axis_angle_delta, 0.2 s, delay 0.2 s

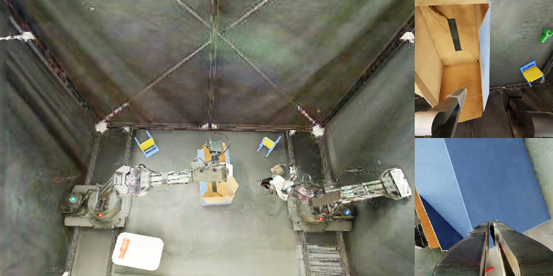R 77 -208 192, 42 74 -53, -22 -48 -85, 0. L 107 17 243, 38 23 -90, -8 97 21, 49. Camera -234 23 1239, 44 -1 -90, 2 -100 1

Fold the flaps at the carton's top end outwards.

right position: 0.0 0.0 0.0; rotation: -0.40 -0.82 0.41 0.1
left position: -0.5 0.7 -0.3; rotation: 0.80 -0.54 0.26 3.9; gripper: 5.0
